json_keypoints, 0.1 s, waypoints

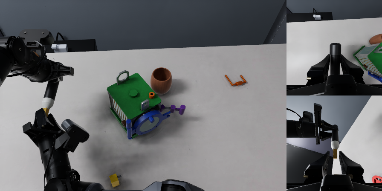R 352 255 148, 94 34 -2, 10 -33 -94, 29. L 474 243 171, 46 -11 -88, -15 -99 5, 30. Camera -8 16 719, 59 -4 -81, -6 -100 0
{"right": {"points": [239.5, 214.0, 150.0, 349.7, 263.2, 171.0, 354.8, 246.9, 124.7]}, "left": {"points": [419.1, 256.5, 276.4, 470.3, 218.4, 171.8, 477.7, 267.6, 169.3]}}

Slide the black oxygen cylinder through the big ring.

{"right": {"points": [250.3, 216.3, 149.7, 360.4, 266.4, 169.4, 364.8, 250.4, 122.6]}, "left": {"points": [418.9, 256.2, 276.8, 472.5, 233.0, 171.5, 475.6, 252.8, 170.6]}}
